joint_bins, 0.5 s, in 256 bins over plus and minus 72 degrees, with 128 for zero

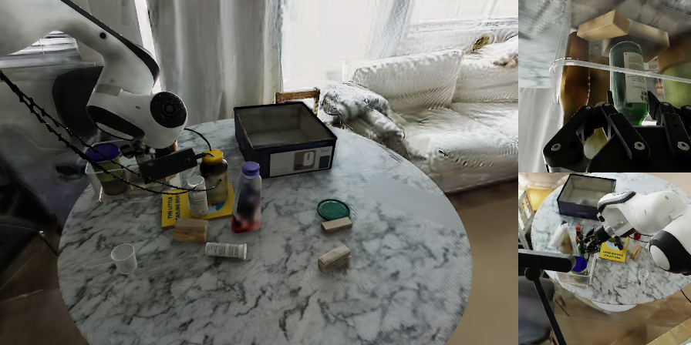R joints 19 31 -16 -111 83 128 -130, 656 185 109, 24 71 -66, -95 32 0, 47. Camera 224 -512 566, 67 47 -57, 58 -82 1

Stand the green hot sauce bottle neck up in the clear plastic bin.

128 128 128 128 128 128 128 176
